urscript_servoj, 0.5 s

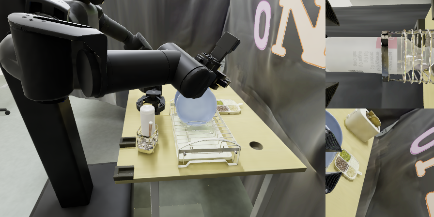R joints -74 -78 80 -110 -101 19 13, 545 -174 350, 57 74 -36, 63 -68 -38, 32. L joints 124 141 70 -89 -127 41 34, 266 -88 180, -20 -98 1, 98 -20 0, 85. Camera 269 -828 614, 7 86 -50, 100 -8 0
servoj([-1.2993, -1.3593, 1.3909, -1.9282, -1.7607, 0.3289, 0.2198]) # right
rq_move(179) # right
servoj([2.1599, 2.4541, 1.2216, -1.5524, -2.2124, 0.7146, 0.5971]) # left
rq_move(54) # left

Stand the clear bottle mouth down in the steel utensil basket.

rq_move(178) # right
servoj([2.1023, 2.3560, 1.2168, -1.6508, -2.1861, 0.6963, 0.6255]) # left
rq_move(50) # left
